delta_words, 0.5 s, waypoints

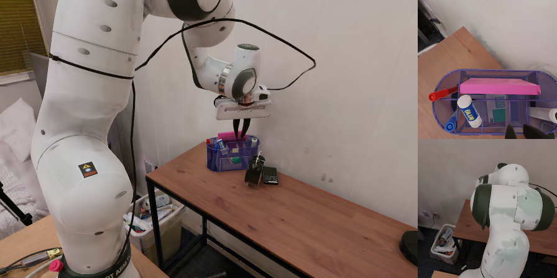R 119 453 864, -3 97 24, 99 0 14, 15. Camera 616, 0 48 88, 100 0 0

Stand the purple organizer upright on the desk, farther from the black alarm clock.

R left 3 down 71 away 17 ccw 1 open 1
